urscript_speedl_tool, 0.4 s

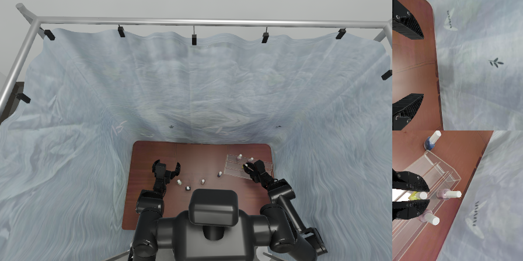R 323 1379 346, -35 71 62, 87 -1 50, 15. L -168 1260 344, 13 56 82, 99 -1 -15, 105. Camera 1486, 0 92 40, 100 0 0

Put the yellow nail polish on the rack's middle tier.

speedl(in_tool([-0.020, 0.000, 0.020, 0.00, 0.00, 0.00]), a=5) # right
rq_move(255) # right
speedl(in_tool([0.000, 0.000, 0.000, 0.00, 0.00, 0.00]), a=5) # left
rq_move(0) # left
